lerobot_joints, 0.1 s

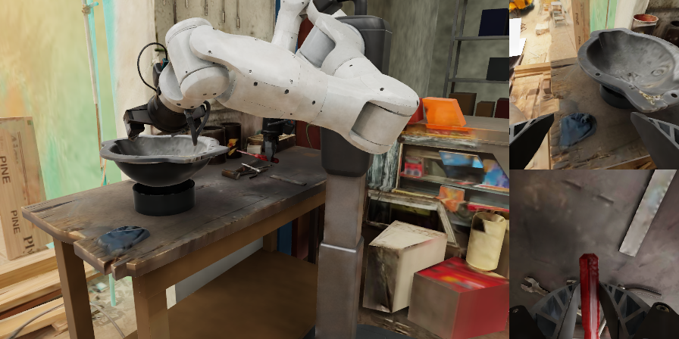R joints -136 86 101 -125 -4 -8 9, 298 -148 60, 4 1 -100, -13 99 0, 17. L joints 145 -44 -169 -100 -32 28 -79, 258 505 263, 71 -40 -57, -49 -87 0, 80. Camera -250 1081 416, 42 -86 -29, -90 -44 0
{"right_j1.pos": -136.0, "right_j2.pos": 85.7, "right_j3.pos": 100.7, "right_j4.pos": -124.5, "right_j5.pos": -4.0, "right_j6.pos": -7.8, "right_j7.pos": 8.9, "right_grip.pos": 21, "left_j1.pos": 144.9, "left_j2.pos": -43.8, "left_j3.pos": -169.4, "left_j4.pos": -99.7, "left_j5.pos": -32.0, "left_j6.pos": 28.2, "left_j7.pos": -79.1, "left_grip.pos": 100}

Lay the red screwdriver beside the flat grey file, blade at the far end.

{"right_j1.pos": -136.7, "right_j2.pos": 85.8, "right_j3.pos": 102.2, "right_j4.pos": -124.7, "right_j5.pos": -2.9, "right_j6.pos": -7.2, "right_j7.pos": 10.2, "right_grip.pos": 0, "left_j1.pos": 144.9, "left_j2.pos": -43.8, "left_j3.pos": -169.4, "left_j4.pos": -99.7, "left_j5.pos": -32.0, "left_j6.pos": 28.2, "left_j7.pos": -79.1, "left_grip.pos": 100}
